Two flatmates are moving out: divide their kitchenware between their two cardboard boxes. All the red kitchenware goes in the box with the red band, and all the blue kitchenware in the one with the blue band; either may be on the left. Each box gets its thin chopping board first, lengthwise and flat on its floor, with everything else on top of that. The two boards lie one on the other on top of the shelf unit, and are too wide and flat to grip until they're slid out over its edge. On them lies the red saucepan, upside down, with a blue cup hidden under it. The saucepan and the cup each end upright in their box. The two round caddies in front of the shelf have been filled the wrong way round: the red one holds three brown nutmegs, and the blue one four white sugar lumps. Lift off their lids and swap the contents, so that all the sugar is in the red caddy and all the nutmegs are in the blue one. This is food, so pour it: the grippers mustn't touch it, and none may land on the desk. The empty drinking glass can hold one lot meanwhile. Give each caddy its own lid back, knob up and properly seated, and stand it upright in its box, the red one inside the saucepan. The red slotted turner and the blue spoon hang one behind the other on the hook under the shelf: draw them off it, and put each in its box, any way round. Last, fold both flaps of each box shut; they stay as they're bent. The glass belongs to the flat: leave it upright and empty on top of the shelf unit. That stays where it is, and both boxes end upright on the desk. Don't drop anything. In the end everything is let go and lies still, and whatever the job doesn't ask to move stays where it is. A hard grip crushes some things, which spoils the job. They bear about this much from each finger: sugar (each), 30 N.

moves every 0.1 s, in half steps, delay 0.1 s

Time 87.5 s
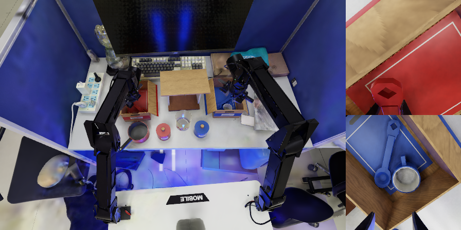C563 R563673353507598516583503444035 L446695365478597513555502584017

R445496451516428497500 L508516498496504492490
R445496453514428497500 L508514498496502494490
R445498451514428497500 L508512498496502496490
R445500447514428497500 L506512496
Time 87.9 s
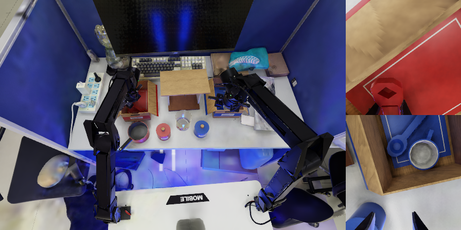C563 R554674341500597524599504485035 L447695365479597512556501583017

R443498447514428497500 L506512496
R443498449514428497500 L506512496
R443498447514430497500 L506510498
R443498447512430497500 L504508498
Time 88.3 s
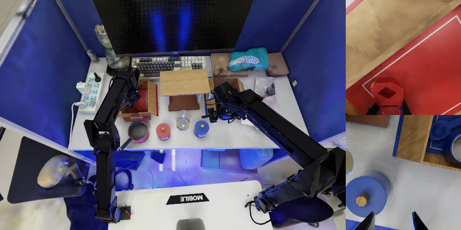C563 R545675329490596528595501530035 L447696365481597511556501583017

R454498459510444499500 L502504500
R466498470508456498500
R481496487506476500500
R488496497506490502500
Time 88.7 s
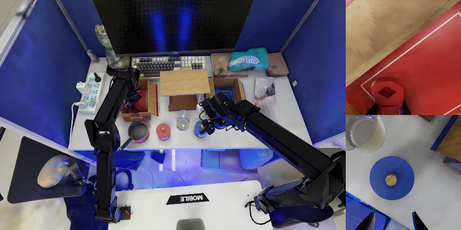C563 R540675323484595527584498555035 L447697365481598511556502583017

R496496504
R496496504
R496496504
R496496504
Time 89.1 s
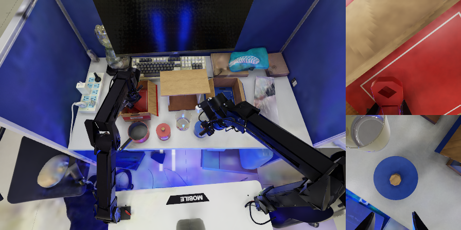C563 R539675323483594528582498557035 L447697365481598511556502583017

R498498504
hold
hold
hold
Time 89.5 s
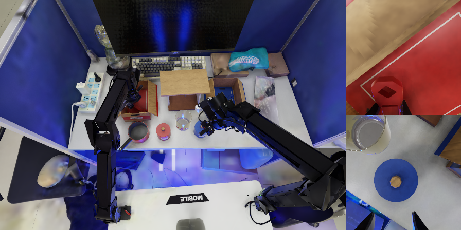C563 R539675323483594529582498557035 L447697365481598511556502583017

R498512504 L500500500500500500514
R493526510504500502500 L500500500500500500514
R487552519508500506500 L500498500500500500512
R480574527510500509500
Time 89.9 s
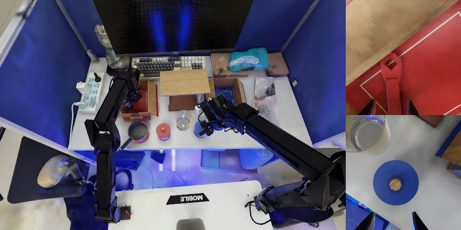C563 R538679324481593531582498557035 L448697365481598511556502583030

R478566527508500506500 L498476498
R480550525506500504500 L498452498
R487528519 L499410486502500500500
R491520512 L500384472
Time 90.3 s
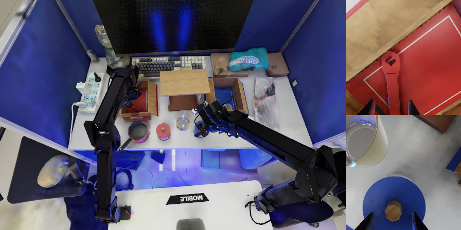C563 R536690328479592534582498557035 L447689365481598512556501583030

R496512506 L498392440508518502510
R498510504 L499412414516538505510
R498506502498500500470 L501450422526556506506
R498506502498500500470 L501472442530566508500
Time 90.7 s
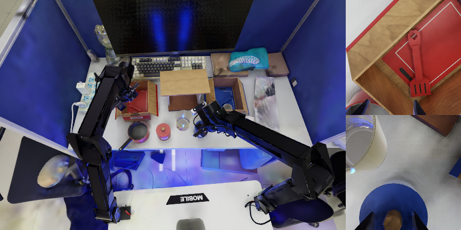C563 R535691328479592534582498557023 L447672350483596520571497571039

R500504500500500500483 L503488444528572508500
R500502500500500500489 L503488444528574508500
R500496500500500500489 L505484444530574508500
R500490500498500500489 L503486442529572510500
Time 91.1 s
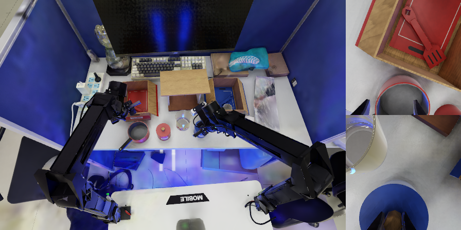C563 R535691328479591534582498557017 L447671335493592539594493533040

R516466497498504500490 L504488440527574510500
R532442496500508500490 L504488440525574510500
R581462493500518500490 L506488438525574510500
R619496487500528500490 L508488434525574510500
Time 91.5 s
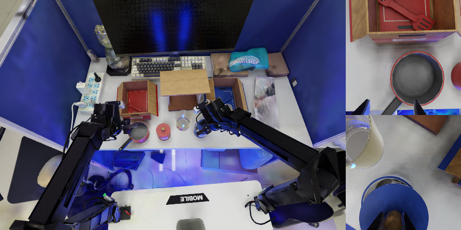C563 R539685328479591535584498554017 L447670322507586550600495495040

R641520482498532498490 L507490448522560507500
R635516484500532500490 L508492464518548505500
R633512490502530500490 L507496484510528503500
R633514488502530500490 L506498494506514500500
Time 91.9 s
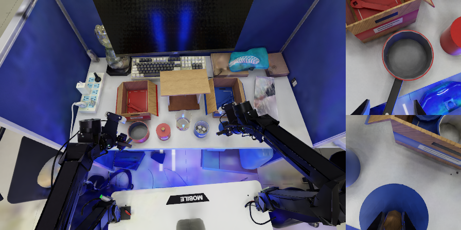C563 R568687324489592538595498532017 L447669312522581554592501461040

R623530489502528500490 L504498502504506500500
R615542489502524500490 L504498502
R566560496502512500490 L504496504
R522570503 L504496504
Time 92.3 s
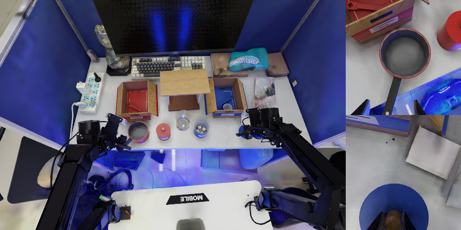C563 R588694322496592539599497516017 L447669312523581554591502459040

R496552508 L504496504
R497526510 L502498504
R497510510
R498512504
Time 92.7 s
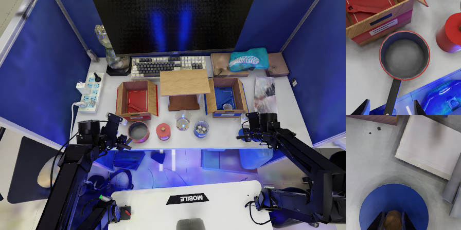C563 R589702322496592540599497515017 L447669312524580555591502458040

R498508500
R498504500
hold
hold
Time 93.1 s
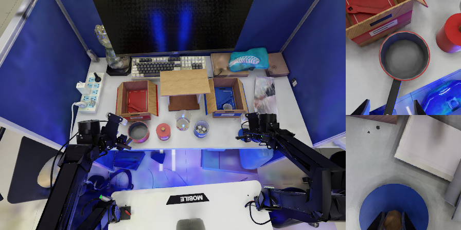C563 R589703322496592540599497516017 L447669312524580555591502458040

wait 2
R498500500500500502518 L500518500494506504500
R498500500498500502518 L500534502488512507500
R500476494498500500514 L500568504475524515500
R503450490 L500592506469534522500
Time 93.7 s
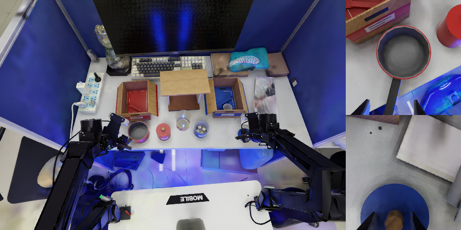C563 R589702322495592540599498516033 L447675313524585547588502452040

R509414487520496505500 L498600504469534524500
R517392485540492508500 L496592504473530522500
R521388489555488513500 L494572506485518513500
R518396493561484514500 L496556504496508508500
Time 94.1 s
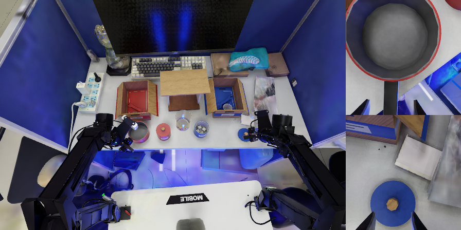C563 R592686321491583556598498517033 L447692314522594527578500437040

R512420497551484511500 L496536502
R506434502542486508500 L496522502
R502464504524492505500 L496510502
R498484502510496503500 L496508498
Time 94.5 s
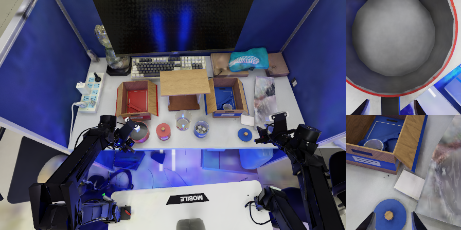C563 R595672320481560578597499524033 L447698315521594526576501435040

R498496502 L498506496498500502466
L498504496498500502466
L498502498498500502479
L496502498498500502491
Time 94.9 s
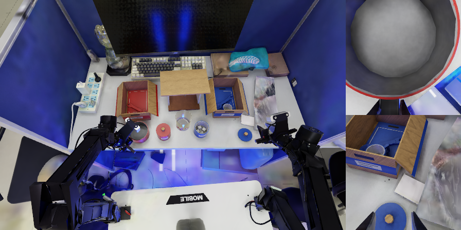C563 R595672320481560578597499525033 L447698314521594526576501435016

L496502498498500502491
L498502498498500502491
L498498498
L498494496
